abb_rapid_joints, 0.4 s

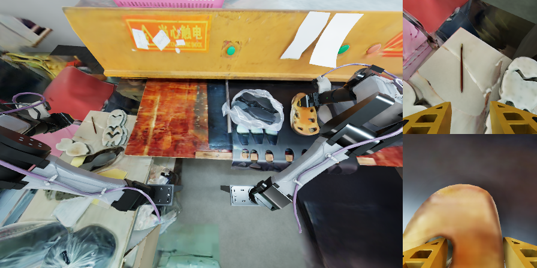R joints -42 140 125 -54 -23 -51, 454 -558 219, 51 7 -86, 21 -98 5, 45. L joints 60 125 91 -16 21 22, 328 681 219, 61 34 -71, 50 -86 2, 30. Camera 48 0 704, 40 0 -92, 1 -100 0
T_ROB_R: MoveAbsJ [-42.4,140.1,125.4,-54.2,-23.0,-51.0], vmax, fine, tool0;
T_ROB_R: g_MoveTo 45.4;
T_ROB_L: MoveAbsJ [60.3,124.9,90.8,-15.6,20.9,21.6], vmax, fine, tool0;
T_ROB_L: g_MoveTo 29.8;

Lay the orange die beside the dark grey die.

T_ROB_R: MoveAbsJ [-42.1,142.7,125.4,-55.9,-23.4,-50.5], vmax, fine, tool0;
T_ROB_R: g_MoveTo 57.9;
T_ROB_L: g_MoveTo 29.6;
